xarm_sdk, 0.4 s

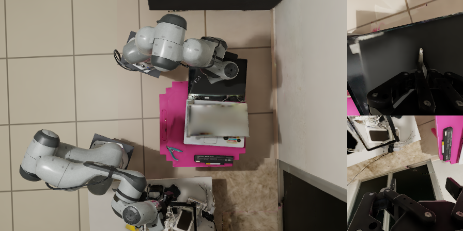R 345 -362 393, 47 2 -88, 0 100 2, 87. L 363 347 43, -10 8 -99, 99 7 -9, 7. Camera 183 36 2012, 2 0 -100, 94 33 2
right.set_servo_cartesian([345.3, -361.5, 393.2, 178.9, 27.8, 179.6])
right.set_gripper_position(847)
left.set_servo_cartesian([362.6, 346.9, 43.0, -174.7, -4.9, 93.6])
left.set_gripper_position(68)

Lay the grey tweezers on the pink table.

left.set_servo_cartesian([339.6, 308.1, 95.6, -175.9, -5.1, 96.2])
left.set_gripper_position(0)
